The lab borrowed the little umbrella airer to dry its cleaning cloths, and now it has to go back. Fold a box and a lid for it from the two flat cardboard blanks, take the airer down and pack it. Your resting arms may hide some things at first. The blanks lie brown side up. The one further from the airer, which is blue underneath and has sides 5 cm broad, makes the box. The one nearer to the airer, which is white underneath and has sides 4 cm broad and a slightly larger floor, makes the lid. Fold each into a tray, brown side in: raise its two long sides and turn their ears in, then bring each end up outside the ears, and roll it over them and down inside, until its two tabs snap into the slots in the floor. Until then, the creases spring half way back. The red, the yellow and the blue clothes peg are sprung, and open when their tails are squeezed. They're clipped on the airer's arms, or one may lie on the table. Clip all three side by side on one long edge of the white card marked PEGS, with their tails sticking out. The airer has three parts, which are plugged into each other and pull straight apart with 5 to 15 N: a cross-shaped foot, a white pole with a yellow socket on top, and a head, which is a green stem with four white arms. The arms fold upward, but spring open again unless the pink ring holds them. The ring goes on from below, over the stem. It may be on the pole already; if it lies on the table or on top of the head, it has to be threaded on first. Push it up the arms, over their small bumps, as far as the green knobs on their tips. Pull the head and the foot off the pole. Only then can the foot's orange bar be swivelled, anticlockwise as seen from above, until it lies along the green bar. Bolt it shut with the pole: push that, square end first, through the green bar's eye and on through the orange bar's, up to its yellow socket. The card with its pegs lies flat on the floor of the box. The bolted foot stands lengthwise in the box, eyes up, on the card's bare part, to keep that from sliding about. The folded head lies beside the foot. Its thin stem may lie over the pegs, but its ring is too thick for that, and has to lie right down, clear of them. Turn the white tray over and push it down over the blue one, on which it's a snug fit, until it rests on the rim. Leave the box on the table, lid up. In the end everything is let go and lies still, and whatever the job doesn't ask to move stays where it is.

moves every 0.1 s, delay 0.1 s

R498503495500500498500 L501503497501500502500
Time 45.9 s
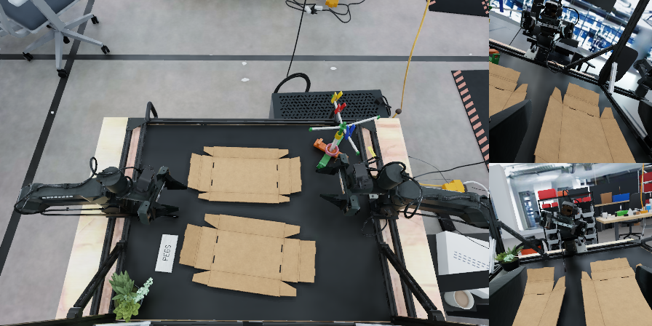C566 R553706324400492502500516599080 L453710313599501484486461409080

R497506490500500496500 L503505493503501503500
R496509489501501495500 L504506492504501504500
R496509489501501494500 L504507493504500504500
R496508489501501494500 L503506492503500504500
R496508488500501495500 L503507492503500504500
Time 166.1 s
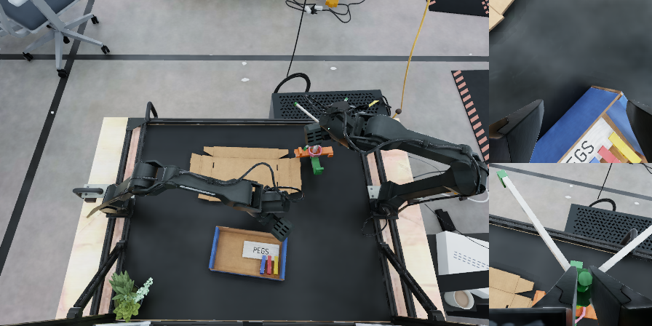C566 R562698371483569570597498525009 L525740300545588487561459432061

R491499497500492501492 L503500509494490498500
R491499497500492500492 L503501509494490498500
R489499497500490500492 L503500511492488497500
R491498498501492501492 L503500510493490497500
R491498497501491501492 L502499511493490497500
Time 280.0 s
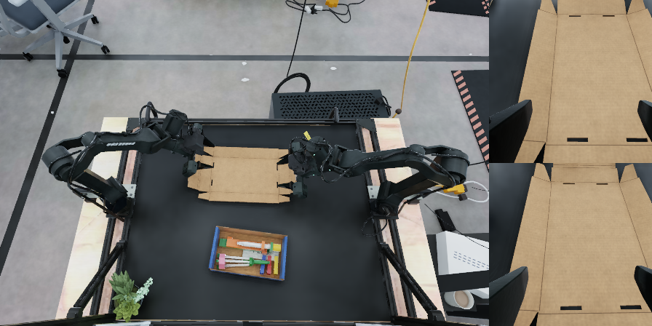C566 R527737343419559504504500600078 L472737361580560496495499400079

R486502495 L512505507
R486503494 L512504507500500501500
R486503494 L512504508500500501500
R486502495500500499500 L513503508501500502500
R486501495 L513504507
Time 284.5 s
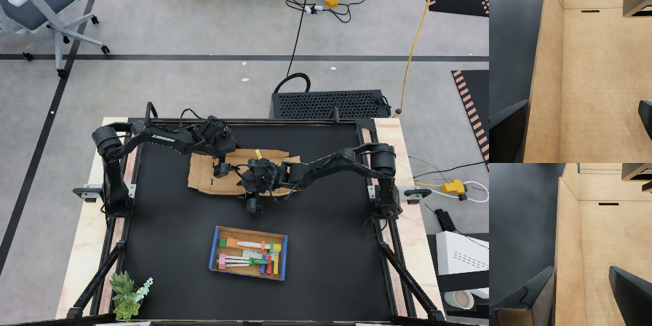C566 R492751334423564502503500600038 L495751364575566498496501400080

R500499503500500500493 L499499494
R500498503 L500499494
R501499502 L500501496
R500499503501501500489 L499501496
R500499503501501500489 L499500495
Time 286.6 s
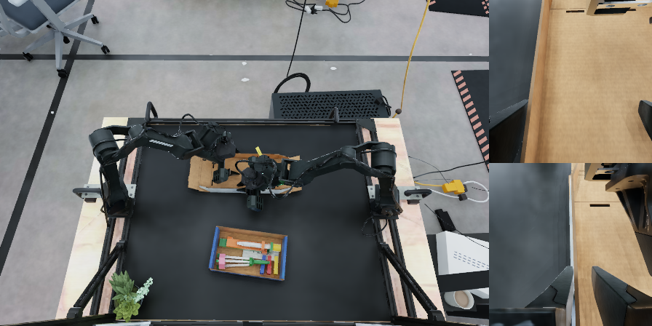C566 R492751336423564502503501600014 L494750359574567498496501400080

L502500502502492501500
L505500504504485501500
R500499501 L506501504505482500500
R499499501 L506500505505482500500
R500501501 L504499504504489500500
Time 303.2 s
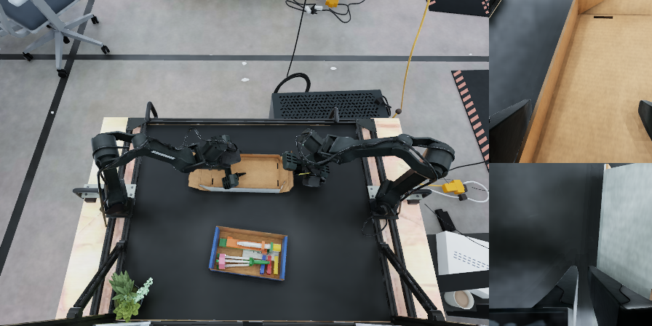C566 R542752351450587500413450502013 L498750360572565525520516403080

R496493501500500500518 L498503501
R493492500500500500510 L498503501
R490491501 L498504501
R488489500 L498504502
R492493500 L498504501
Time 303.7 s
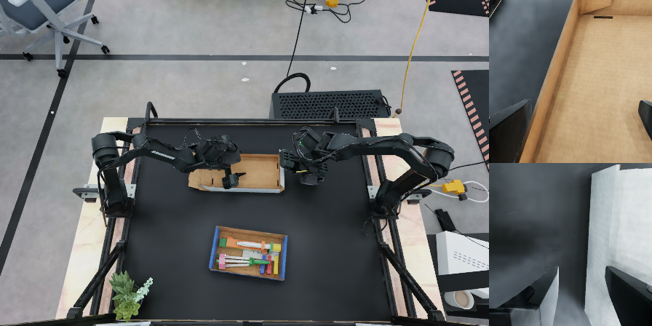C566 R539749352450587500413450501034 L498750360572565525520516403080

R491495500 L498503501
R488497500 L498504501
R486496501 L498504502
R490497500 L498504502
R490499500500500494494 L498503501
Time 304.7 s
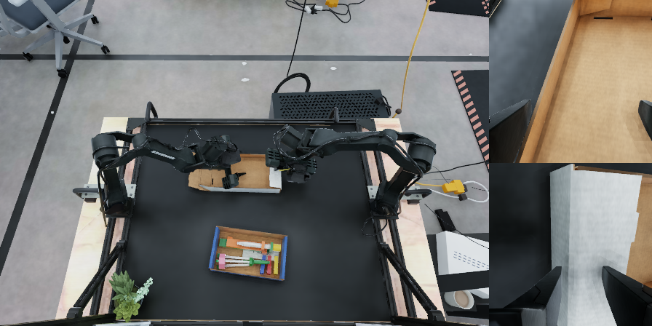C566 R529746352459591500409459501029 L498750360572565525520516403080

L497493505
L498490506
L496488506
L493487505
L490487505
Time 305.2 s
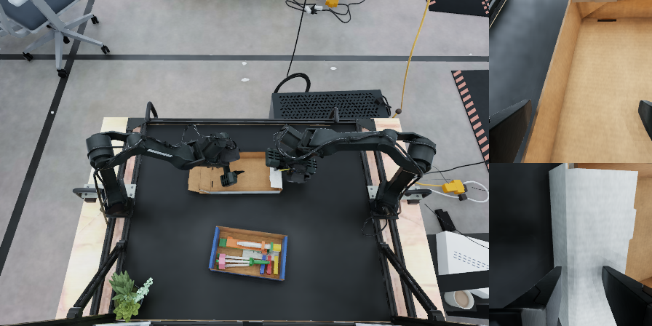C566 R529746352459591500409459501029 L496747361570566525519517403080

L489488504
L490488504
L490488505
L491488505
L491490504
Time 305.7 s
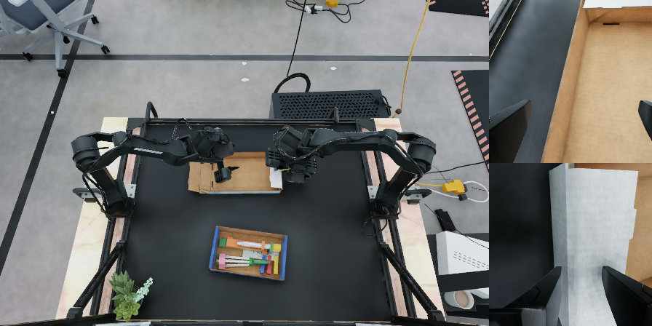C566 R530746352459591500409459501029 L491742363570566525519516403080

L492493504503506504490
L493495504505513508490
R500504499500500492500 L493496505506517509483
R500509500500501484500 L493497506506517509489
R500511501500500480495 L492498506506517509483
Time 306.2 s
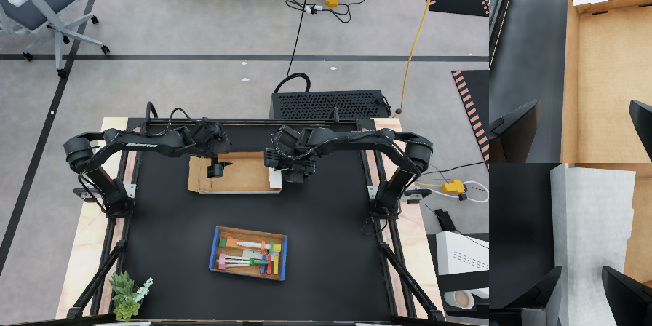C566 R529747352465594500406465501029 L487739364567572516500522403064

R501512500500500479495 L492499506506517509489
R502512499500500479491 L492499506506517509483
R503512500500500479493 L492499506506517509489
R503508500500500487489 L492499507506517509483
R503503500500500496492 L492500506506517509489
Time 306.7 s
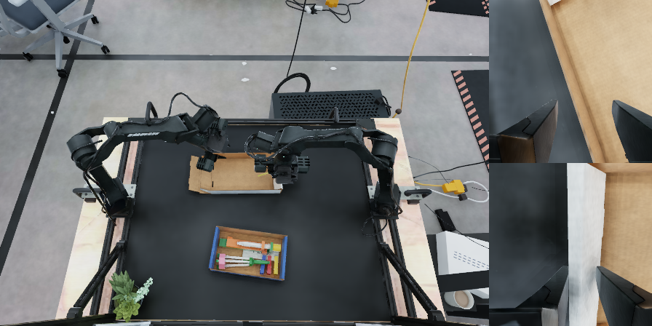C566 R530752352499600499400499501019 L483738366558581503466528410038

R501500500500500500490 L492500507506517509483
R501500500500501500493 L491500507506516510489
R501500500500500500488 L491500507506517510484
R501500500500500501488 L491500507506517509490
R501500500500500500492 L491501506506517509485
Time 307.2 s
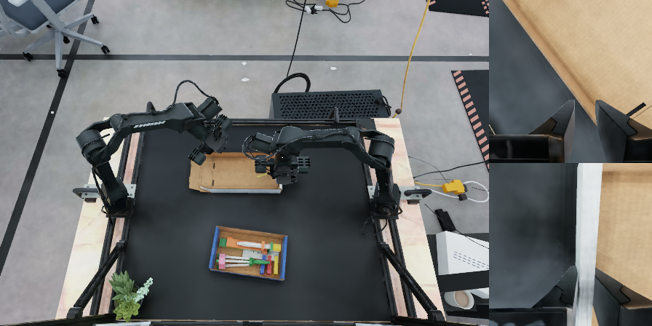C566 R531753352501600499400501501008 L478738368544590494436527428013

R501500500500500500492 L491501507506517509491
R499499500500500500492 L489503507506517510500
L488502508506516509500
L492501506504510505500
R500500500500500497492 L493502505504509505500
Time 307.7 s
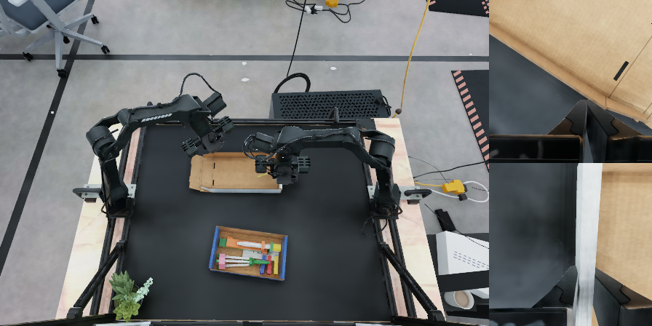C566 R531753352501600499400501501008 L474740370529595491416521450000

R500500501500500494492 L492503505504511506500
R499499500500500494492 L492503505504511506500
R500500500500500497492 L492503506504510505500
L493503506504509505500
L493502505503509505500
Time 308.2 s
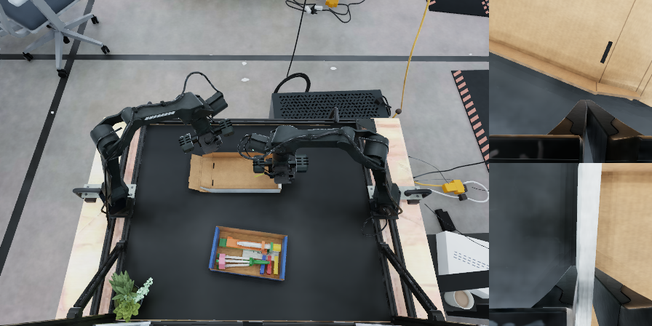C566 R531753352506600499400506501009 L469741371518598492406515468000

L494502505503508504500
L495502505503506504500
L495502505503506504500
L494501504503506504500
L495501504503506503500
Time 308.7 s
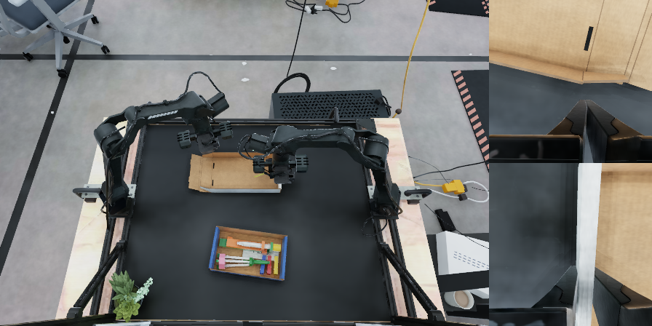C566 R531753352506600499400506501009 L466742373510599494402509481000

L495502504502506503500
L496501504502505503500
L496501504502505503500
L496501504503505503500
L496501504503505503500
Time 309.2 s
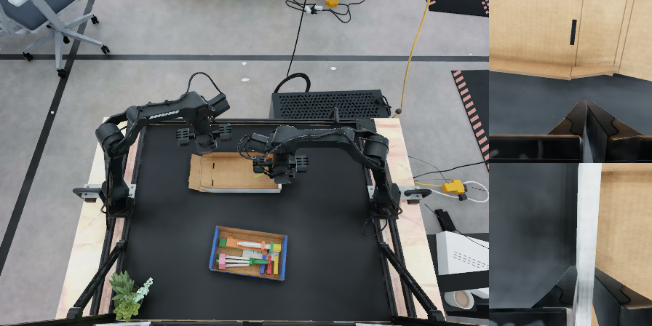C566 R531753352506600499400506501009 L465743374505600496401505490000

L495502504503506503500
L495502504502506503500
L495502504502506503500
L497500503501503502500
L499499502
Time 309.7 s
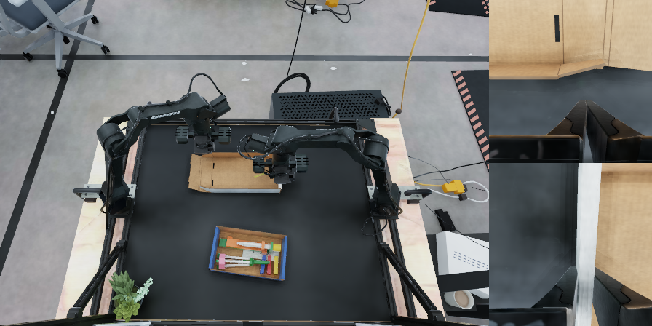C566 R531753352506600499400506501009 L463744375500600499400500502000

L500499502
L500500502
L500500502
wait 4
L500506500
L500512499
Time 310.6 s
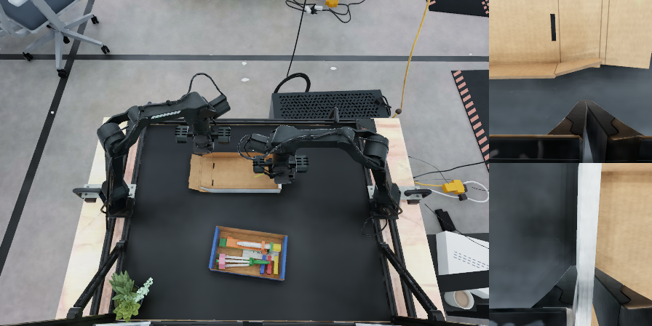C566 R531753352506600499400506501009 L462744375499600499400499502000

L500516498
L500515498
L499509493
L499504487
L500502485
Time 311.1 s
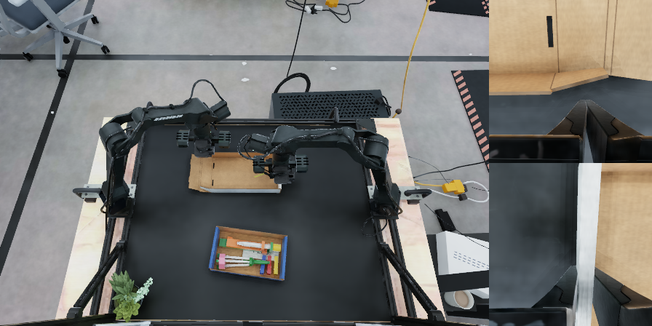C566 R531753352506600499400506501009 L462750373499600499400499502000

L500502486
L503502488
L507501488
L509500487
L509501488
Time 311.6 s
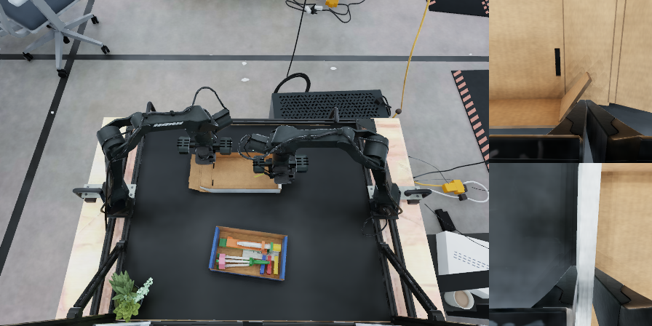C566 R531753352506600499400506501009 L464750367499600499400499502000

L506501492
L500496495
L496490494
L495487493
L495488493
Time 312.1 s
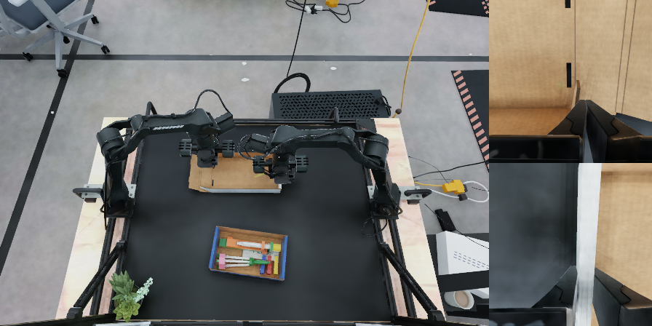C566 R531753352506600499400506501009 L465748363499600500400499502000

L495488493
L496491495
L497496491
L498500487
L498501484
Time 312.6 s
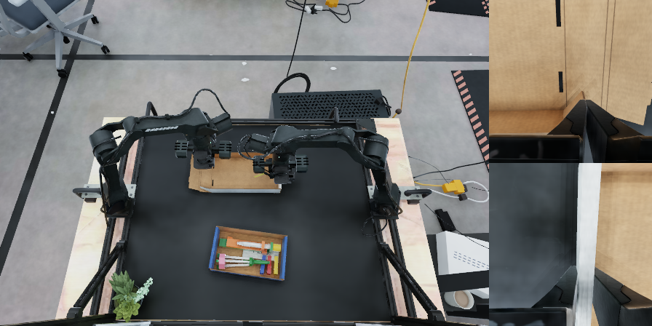C566 R531753352506600499400506501009 L463743360499600499400499502000

L499501485
L499500485
L499500485
L499500485
L499501485
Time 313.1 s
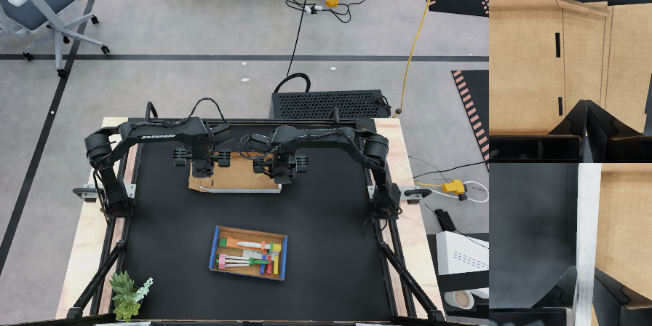C566 R531753352506600499400506501009 L463743352499600499400499502000

L499501485
L498501485
L498500485
L498501485
L499501485
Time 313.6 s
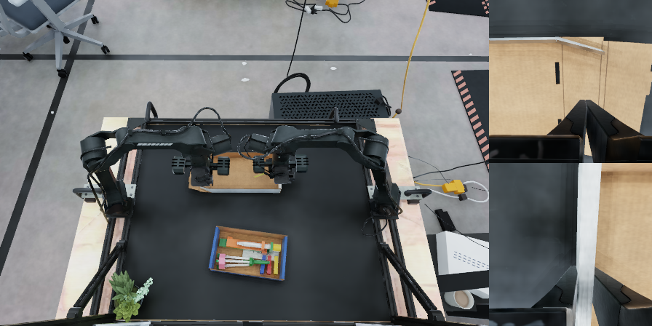C566 R531753352506600499400506501009 L462744345499600499400499502000

L499501485
L499501485
L498502485
L498502485
L498502486
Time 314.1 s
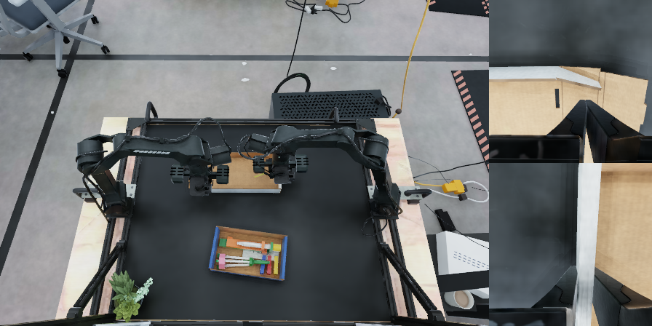C566 R531753352506600499400506501009 L462744337499600500400499502000

L499502485
L499503485
L499502489
L499507495
L499512499
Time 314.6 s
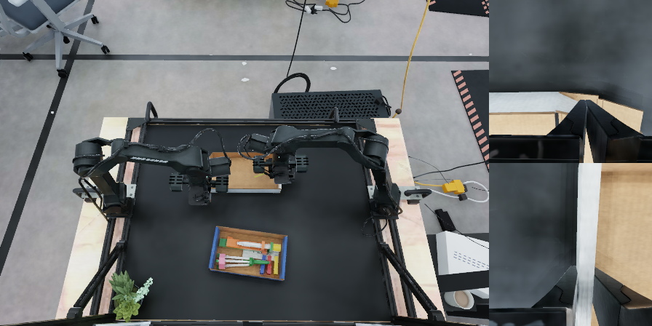C566 R531753352506600499400506501009 L461745331499600500400499502000

L500515500
L499512501
L499506507
L499502512
L500502514
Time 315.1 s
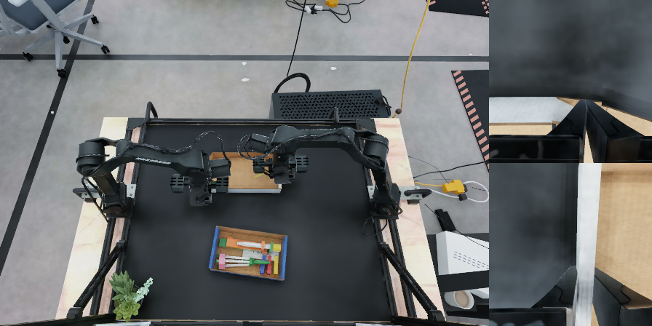C566 R531753352506600499400506501009 L461750333499600500400499501000

L500502513
L504501512
L509500511
L510501511
L509501510
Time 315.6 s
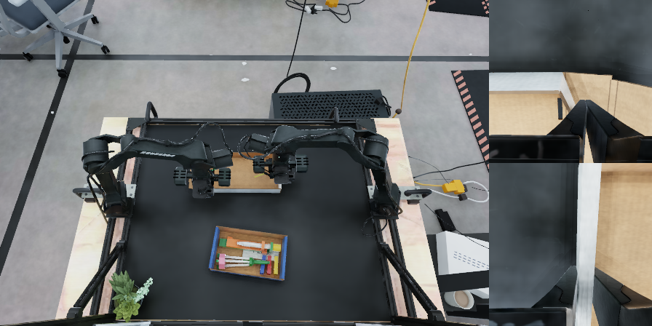C566 R531753352506600499400506501009 L464750339499600500400499502000

L502496507
L495491504500500498500
L491488502
L491489501500501497500
L491488501500501497500
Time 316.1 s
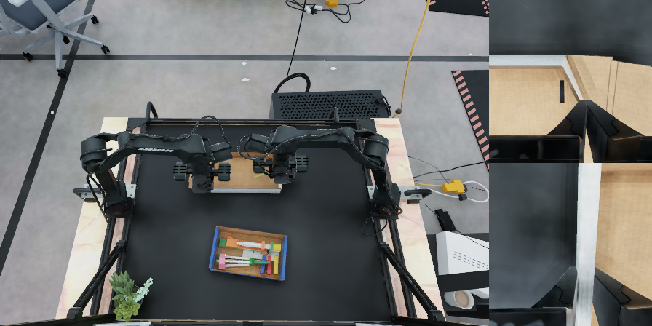C566 R531753352506600499400506501009 L463747342501600500400501501000

L491489502
L490494505499500496500
L488499506499500494500
L486500507500500493500
L488500508500500493500
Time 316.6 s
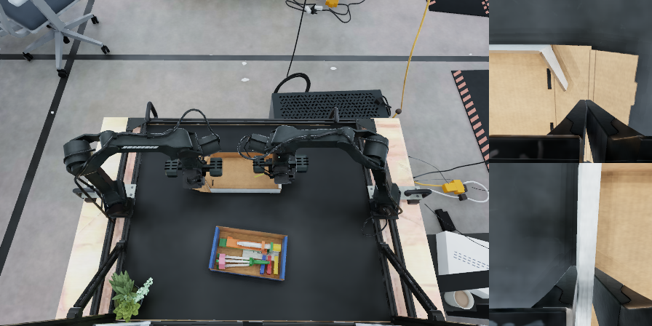C566 R531753352506600499400506501009 L458743344508600499400508501000

L488500507500501494500
L489500507500501494500
L488500507500500494500
L488500507500500493500
L488500507500500493500
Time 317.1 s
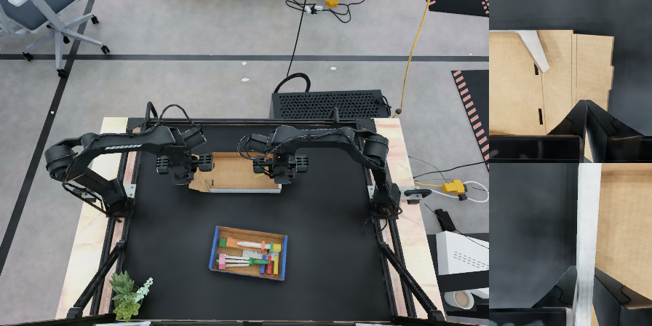C566 R531753352506600499400506501009 L453743347519598499402519502000

L487501507500501493500
L487500507499501493500
L488500507499500494500
L492505506500500494500
L494511504500500493500
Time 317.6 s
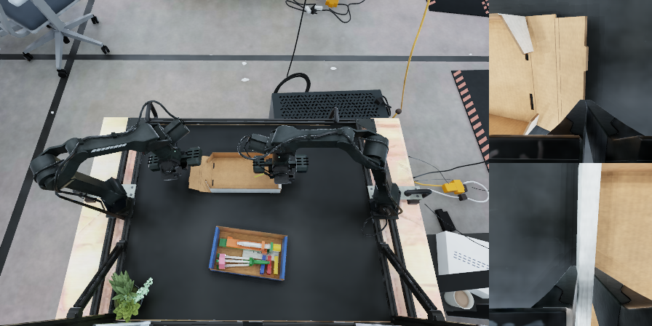C566 R531753352506600499400506501009 L446743351532595498405532501000

L495514503500501493500
L496513504500501493500
L498513502500500495500
L501514500500500496500
L502515499500500497500
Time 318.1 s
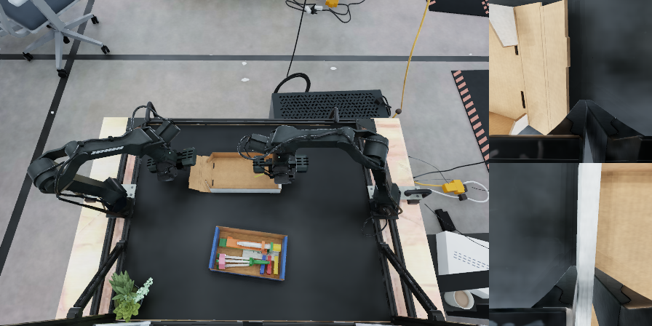C566 R531753352506600499400506501009 L445749353542591498409542502000

L501516499500500497500
L501514500500500497500
L507506499500500497500
L512499499500501497500
L514495499
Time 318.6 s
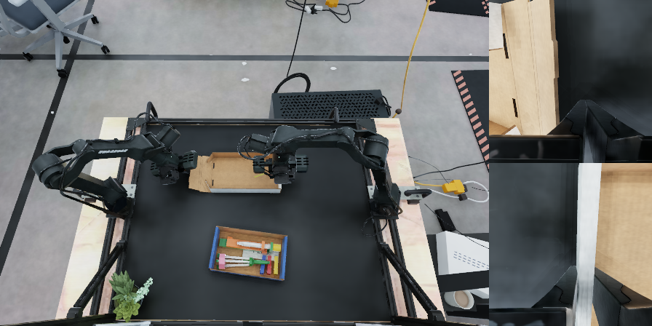C566 R531753352506600499400506501009 L447755353547588499412547502000

L514495500499500498500
L512496499
L512499499500500499514
L514500499500500499506
L515500500
